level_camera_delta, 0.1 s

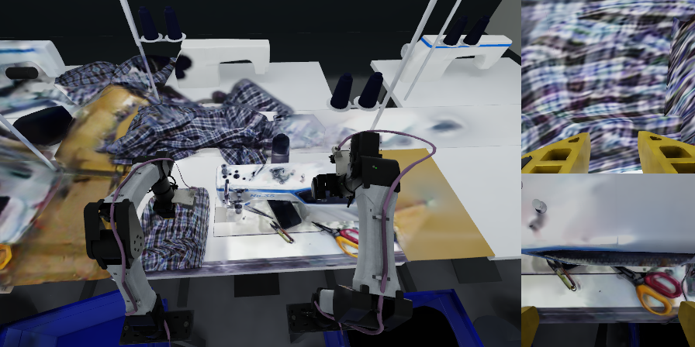R 220 584 405, -5 89 46, 100 1 8, 94. L -313 790 450, 0 100 -6, 5 -6 -100, 31. Camera 891, 1 78 62, 100 -1 0

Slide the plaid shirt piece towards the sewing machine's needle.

R500500500 L504512471500500501501
